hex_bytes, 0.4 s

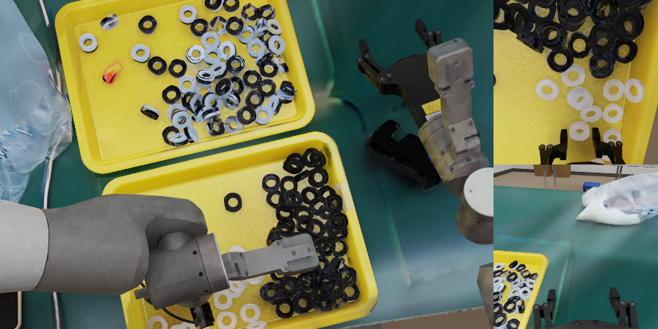R 188 957 395, -32 28 90, 94 -3 34, 70. L -64 1077 86, 0 100 -1, 29 -1 -96, 33. Camera 1098, 0 97 24, 100 0 0

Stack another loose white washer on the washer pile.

80080080080080080000073F70B71C8008008008BD
